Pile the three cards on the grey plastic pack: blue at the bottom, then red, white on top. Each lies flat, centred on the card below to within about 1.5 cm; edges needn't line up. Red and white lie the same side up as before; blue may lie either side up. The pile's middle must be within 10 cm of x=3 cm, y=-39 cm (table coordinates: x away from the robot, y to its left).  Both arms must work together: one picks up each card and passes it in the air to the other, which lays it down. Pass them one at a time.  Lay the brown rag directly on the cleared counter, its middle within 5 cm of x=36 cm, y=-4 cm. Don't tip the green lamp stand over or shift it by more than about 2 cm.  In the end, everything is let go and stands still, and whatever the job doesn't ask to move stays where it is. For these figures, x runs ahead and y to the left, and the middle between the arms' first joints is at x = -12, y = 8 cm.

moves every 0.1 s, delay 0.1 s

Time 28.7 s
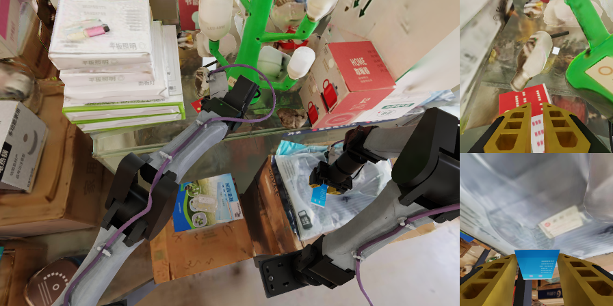C566 R591669301494598479595500470045 L499645365474562574594500534009

hold
hold
hold
hold
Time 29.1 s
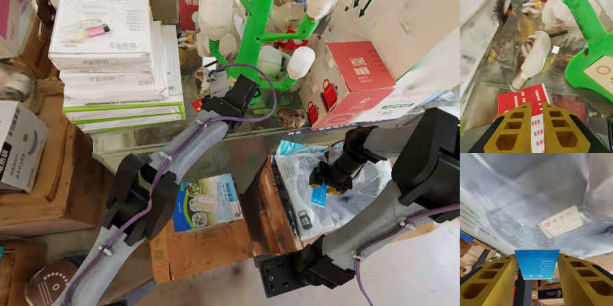C566 R591669301494598479595500470045 L499645365474563573594500533009

hold
hold
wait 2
R499507500 L499506501
R499514500 L499514502
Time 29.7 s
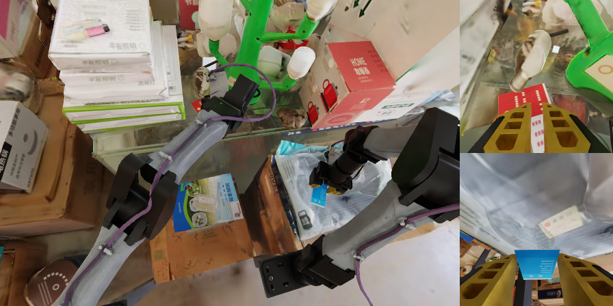C566 R591669301494598479595500470045 L499645365474563573594500533009

R500520501 L498518502
R501522503 L499521502
R502519504503500499500 L500522501
R502516505503500499500 L500521500
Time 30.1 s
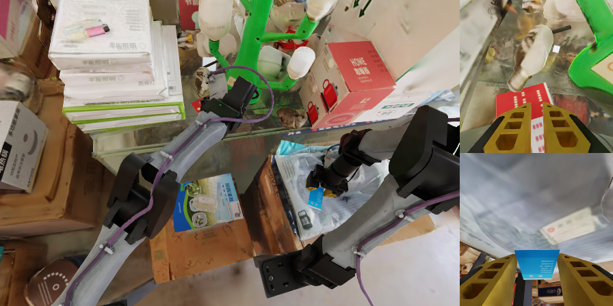C566 R590675299492597476595500470045 L498649366474563573594501533009

R502509506503500498500 L500517500
R502505506503500499500 L500513500
R502502506503500499500 L500511499
R502502506503499499500 L500511499
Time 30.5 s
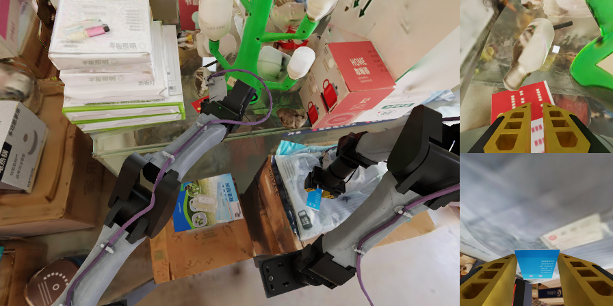C566 R590677299492597477595500470045 L498650366474563573594500533009

R502502506503499499500 L500511499
R502502505503500499500 L499510497
R502502505503500499516 L499510497
R502502505503500499516 L498510495497500502500
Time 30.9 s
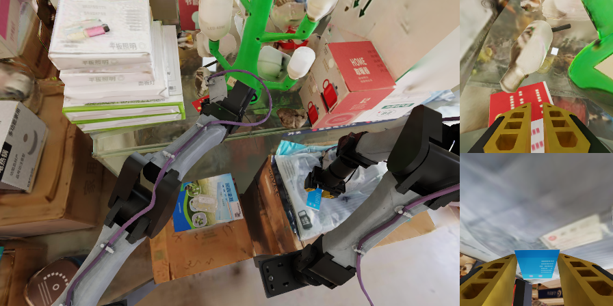C566 R590677299493597477595500470050 L499650368475561575594497533009

R501502505502500499510 L498510494496500502500
R500501504 L498510494496500502500
R500501503 L498510494496500502500
R500501503 L498509495496500502500
R500501502 L498508495497500502500
R500501502 L499508495497500502500
R500495502 L499508496497500502500
R500489502 L499508496497500502500
R500481502 L498508496497500502500
R501475502 L499508496497500502500
R501472502 L499507496497500502500
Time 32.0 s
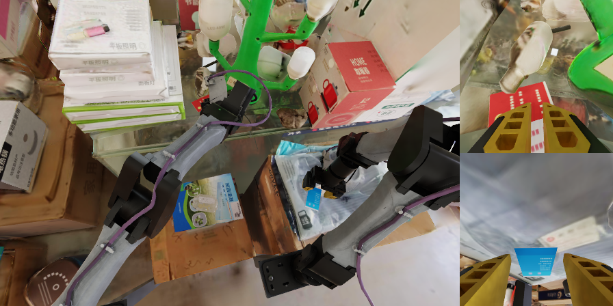C566 R591677300494598479595500469060 L499650368475561575594498533009

R500470500 L498507496497500502500
R498472496 L497507496
R496473493497500502500 L498507497
R496473494497500502500 L498507496
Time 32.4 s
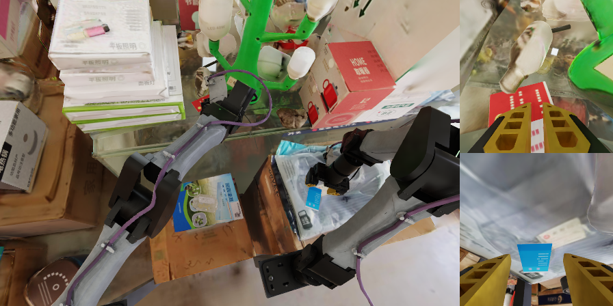C566 R592673302495598482595499469060 L499650367475561575594498533009

R496473494497500502500 L498507497
R496473494497500502500 L497507497
R497474494497500502500 L497507497
R497477495497500502500 L498507496
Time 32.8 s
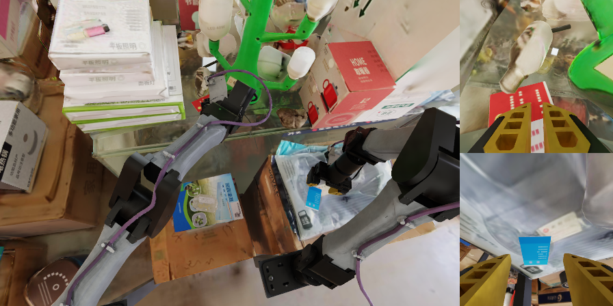C566 R592670301495598482595499469060 L499650367475561575594498533009

R497480496497500502500 L498507496
R497481496497500502500 L498507496
R498481497 L497507497
R498482498 L498507497
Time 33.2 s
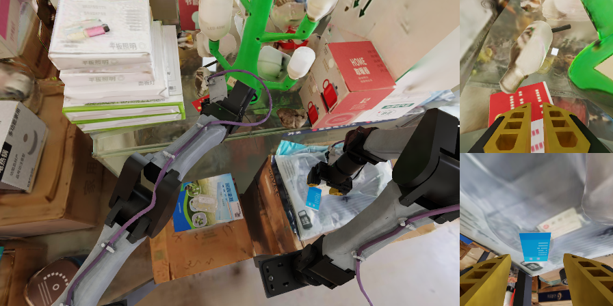C566 R591669301495598481595499469060 L499650367475561575594498533009

R498484498 L498507496
R497489495497500501500 L498507496
R496495492496500502500 L498507497
R496498492497500502500 L497507497
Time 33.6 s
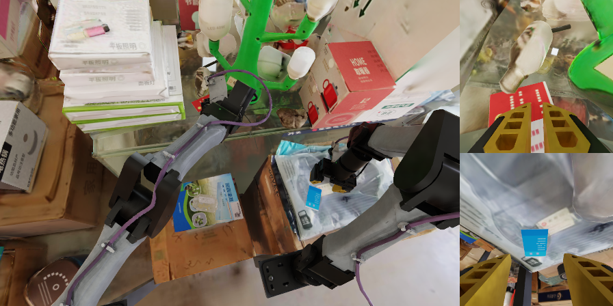C566 R592665301495598481595499469060 L499650367475561575594498533009

R498500496 L497507497
L498507496
L498507496
L498507496
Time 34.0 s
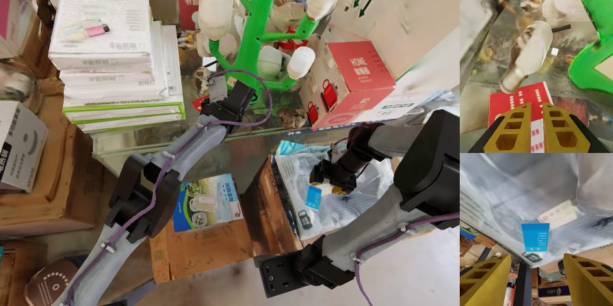C566 R591665300494598479595500469060 L499650367475561575594498533009

L497507491
L497507484
L497507479
L497505476
L500507475
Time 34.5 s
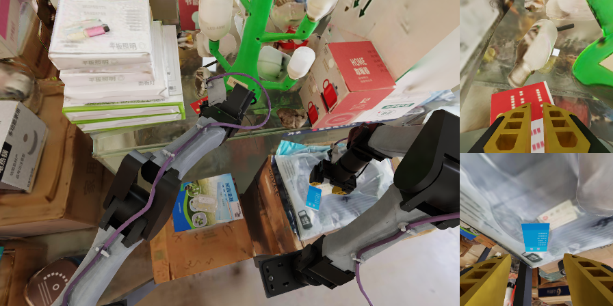C566 R591665300494598479595500469060 L497650364472560575594499535009

L501507474497501500500
L503507473497502499500
L505506473497502499500
L506506473497503499500
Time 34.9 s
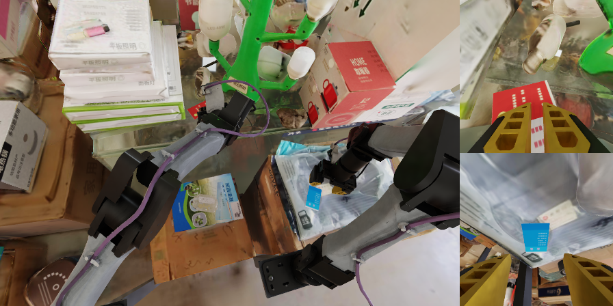C566 R591665300494598479595500469060 L495650358471559575593500536009

L507506473497503499500
L508506478496503498500
L509506483496503498500
L509506488496504498500
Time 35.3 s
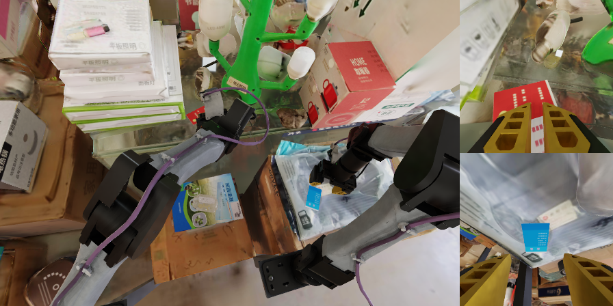C566 R591665300494598479595500469060 L495650355470559575593500537009

L509506488496504498500
L509506488496504498500
L509506488496504499500
L509501489496504498500
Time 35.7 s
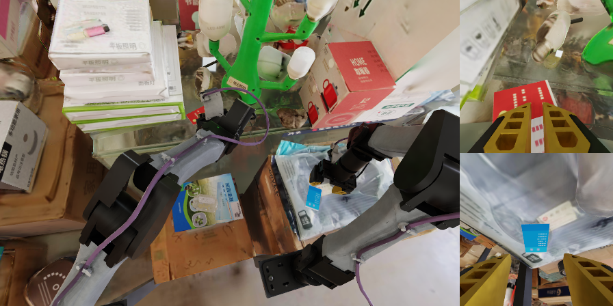C566 R591665301494598479595499469060 L495650354470558575593500538009

L510496490497504497500
L510490490498504497500
L511485491499504496500
L511480492500504496500
L512475494501504495500
L512475495501504495500
L513475497502504494500
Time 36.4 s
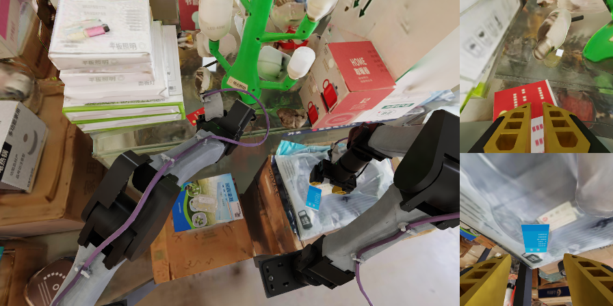C566 R591665301494598479595499469060 L495650353469559574593501537009

L513475498502504494500
L513475499503504494500
L513475499503504494500
L513475499503504494500
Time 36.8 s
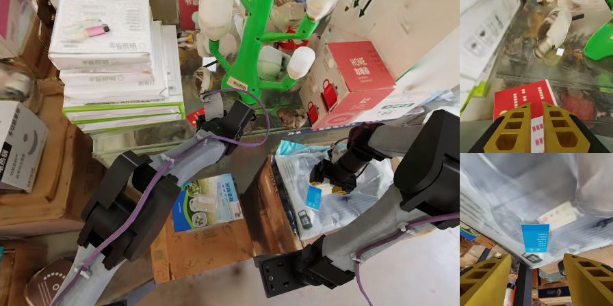C566 R591665301494598479595500469060 L495650352470560574593502537009

L513476501503503494500
L512476504505502494500
L510476507506501494500
L507477509507500495500
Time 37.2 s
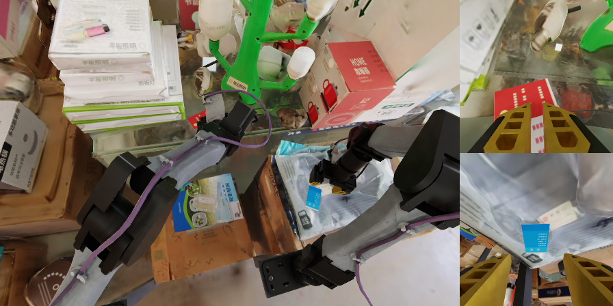C566 R591665301494598479595500469060 L497650350474564572594502533009

L504478510508499496500
L500479510508498497500
L499479511508497497500
L499481511508498497500
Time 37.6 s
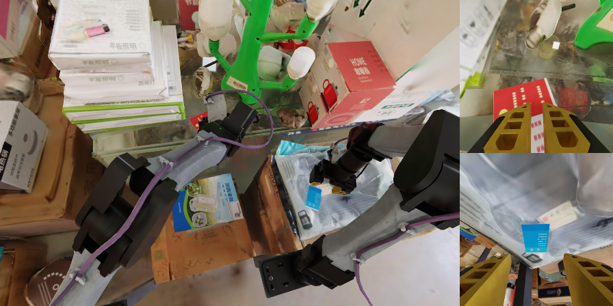C566 R591665301494598479595500469060 L498649350476564573595500531009

L499485510507498498500
L498489507505498499500
L497495504503498500500
L496498502
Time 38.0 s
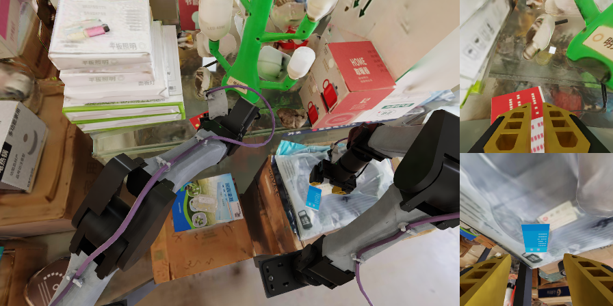C566 R591665301494598479595500469060 L500645352478561576595495532009

L497499501
L497500500
hold
hold
